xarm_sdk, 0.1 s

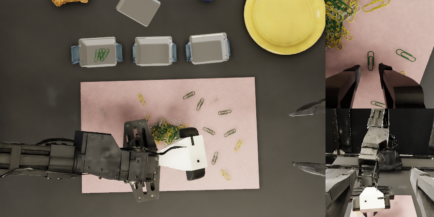R -3 -182 323, -2 100 8, 100 1 2, 62. L -45 53 28, 0 0 -100, -99 -16 0, 20. Camera 3 -3 862, 7 2 -100, 0 -100 -2
right.set_servo_cartesian([-2.6, -181.5, 323.3, 12.1, -85.2, -101.2])
right.set_gripper_position(840)
left.set_servo_cartesian([-44.8, 52.6, 28.2, 179.8, 0.0, -80.9])
left.set_gripper_position(274)

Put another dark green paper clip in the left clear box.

right.set_servo_cartesian([-2.6, -181.5, 323.5, 12.1, -85.2, -101.2])
left.set_servo_cartesian([-47.8, 56.4, 14.7, 180.1, 1.0, -81.5])
left.set_gripper_position(292)
